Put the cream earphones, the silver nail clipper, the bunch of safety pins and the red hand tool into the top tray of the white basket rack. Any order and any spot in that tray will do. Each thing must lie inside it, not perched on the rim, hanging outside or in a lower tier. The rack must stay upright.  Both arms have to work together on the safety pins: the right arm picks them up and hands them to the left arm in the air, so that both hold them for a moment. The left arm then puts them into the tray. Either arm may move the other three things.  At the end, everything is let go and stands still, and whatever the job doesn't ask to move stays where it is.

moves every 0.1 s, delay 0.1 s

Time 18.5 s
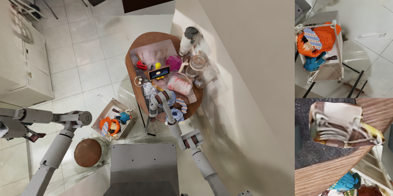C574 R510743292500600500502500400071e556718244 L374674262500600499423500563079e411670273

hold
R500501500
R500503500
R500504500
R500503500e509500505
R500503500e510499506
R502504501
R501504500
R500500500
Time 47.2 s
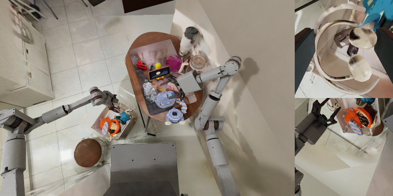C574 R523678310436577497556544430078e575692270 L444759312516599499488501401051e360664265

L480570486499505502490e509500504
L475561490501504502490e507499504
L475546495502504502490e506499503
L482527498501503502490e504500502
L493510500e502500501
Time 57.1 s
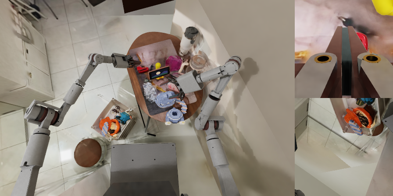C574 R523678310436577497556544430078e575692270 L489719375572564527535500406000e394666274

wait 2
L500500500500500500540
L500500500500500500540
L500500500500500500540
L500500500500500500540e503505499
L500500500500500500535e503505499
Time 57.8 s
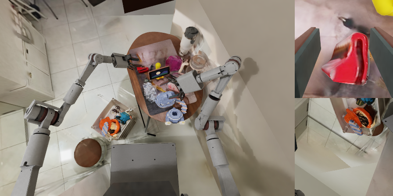C574 R523678310436577497556544430078e575692270 L488718376572564528535501407049e394666274

L501500500500500500522
L500500500500500500508
hold
hold
hold
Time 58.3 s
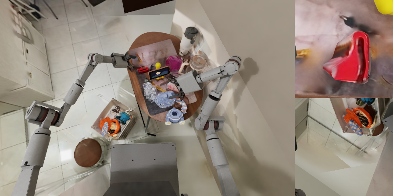C574 R523678310436577497556544430078e575692270 L488719376572564528536500407077e394667274

hold
hold
L503515501498499503500e511499501
L509547501495495509500e533497502
L512566499494493513500e547496500
L508551497496496511500e541496499
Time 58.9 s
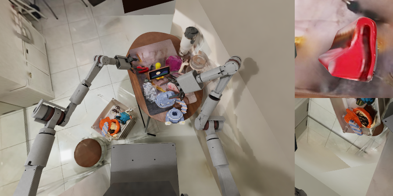C574 R523678310436577497556544430078e575692270 L490732376565571528541499409077e401666274

L505519498499499505500e519498499
L502502500
hold
hold
hold
L500499500500500500460
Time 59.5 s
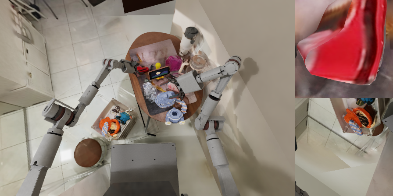C574 R523678310436577497556544430078e575692270 L492741375559576527543500410077e411666274

L500499500500500500460
L500500500500500500460
L500500500500500500460
L500500500500500500460
hold
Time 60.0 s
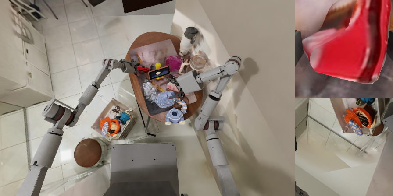C574 R523678310436577497556544430078e575692270 L492741376559576528543500410069e410666274

L500494499e496500500
L497480497499501499490e486500501
L491466496e477500502
L487458497e470500501
L484460498501499501490e473499500
L487473499e481500500
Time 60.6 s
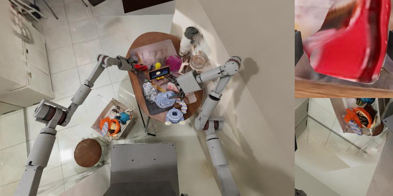C574 R523678310436577497556544430078e575692270 L488727373559577526542499409069e401666274

L495489500e492501500
hold
hold
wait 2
L497501496501503501490e495502499
L489503487504509505490e485502499
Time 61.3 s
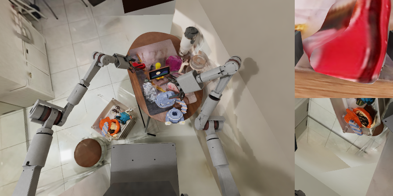C574 R523678310436577497556544430078e575692270 L485722373558577527542500409069e396665274

L476505474506517511490e474501498
L464510460507524516490e465500496
L455515449506529518490e457499493
L445520439505533520490e454498490
L438522432503534521490e451497487
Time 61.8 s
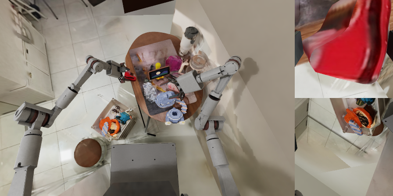C574 R523678310436577497556544430078e575692270 L468727352545588513497516401069e380665271

L434523428501534520490e452496485
L435521430499532517490e456496484
L441517438497527515490e464496485
L454512452496521511490e474497488
L473507472497512506490e485498493
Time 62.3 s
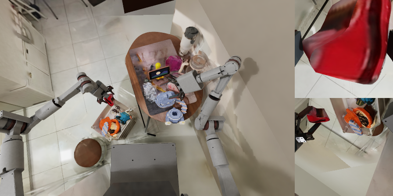C574 R523678310436577497556544430078e575692270 L435738315515599493437504422069e358664264

L491502491500503502490e494499497
L499500498
hold
hold
hold
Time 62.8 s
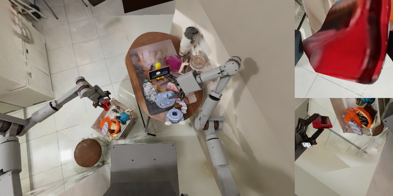C574 R523678310436577497556544430078e575692270 L431739310511599491432501427069e355663263

L502508500499501500490e503500502
L509528497497501499490e507501503
L514552493496501499490e511503505
L512569493497500499490e514503506
L504577494e516502507
L493576498500500502490e517502508
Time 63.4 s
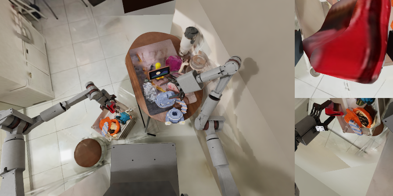C574 R523678310436577497556544430078e575692270 L436763309514598487432500427069e360664265

L486566502502500503490e517502507
L484550505503500503490e513501505
L488529504e508500503
L495510501e503499501
L499502500501500500460
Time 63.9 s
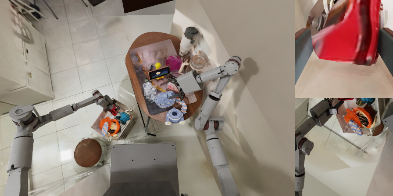C574 R523678310436577497556544430078e575692270 L430790310510599490432500427055e366665267

L500500500501500500460
L500500499500500500460
L500500500500500500460
hold
L500500500500500500518
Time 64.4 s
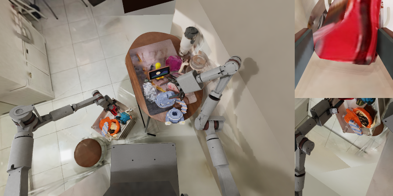C574 R523678310436577497556544430078e575692270 L431790310511599491432501427053e366665267

L500500500500500500518
L500500500500500500515e496509496
Le497509496
hold
hold
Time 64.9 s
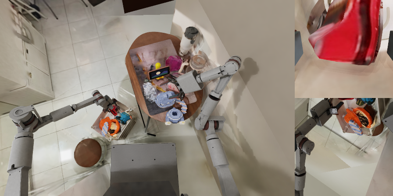C574 R523678310436577497556544430078e575692270 L431790310511599491432501427069e366667267

hold
hold
hold
hold
L502492499e498500499
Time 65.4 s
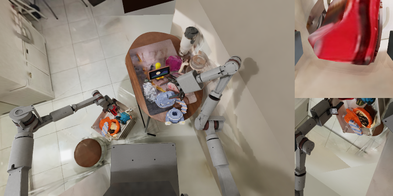C574 R523678310436577497556544430078e575692270 L430790310510599491432500427069e365667267

L506473496498500499500e492498497
L509450496497500498500e486496495
L505434500e482495493
L499429505502500500500e481494492
L494437507503500500500e484494493
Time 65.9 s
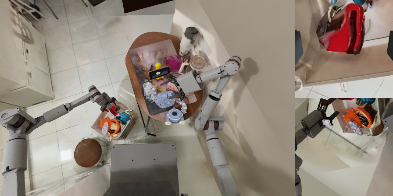C574 R523678310436577497556544430078e575692270 L432767308511599488432498427069e360665264

L494459505e489496495
L497484503e496498498
L500497501
hold
hold
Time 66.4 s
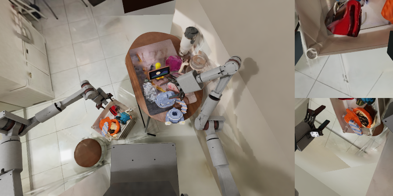C574 R523678310436577497556544430078e575692270 L431753310511599490432500427069e355664262

hold
hold
hold
hold
hold
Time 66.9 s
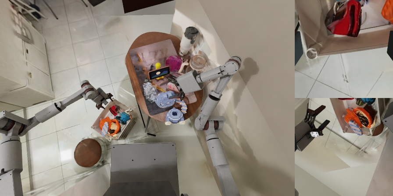C574 R523678310436577497556544430078e575692270 L431753310511599490432500427069e355664262

hold
hold
hold
hold
hold
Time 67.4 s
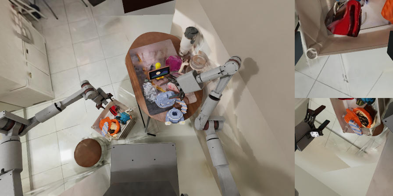C574 R523678310436577497556544430078e575692270 L431753310511599490432500427069e355664262

done
